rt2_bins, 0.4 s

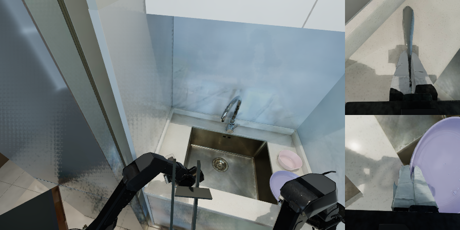R 203 -474 49, 56 13 -82, 66 -66 35, 4. L 335 61 43, 66 37 -65, 49 -87 0, 6. Camera -78 33 884, 70 3 -71, 6 -100 1

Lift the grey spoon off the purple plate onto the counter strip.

0 129 127 116 127 128 128 255 128 127 116 128 128 128 255
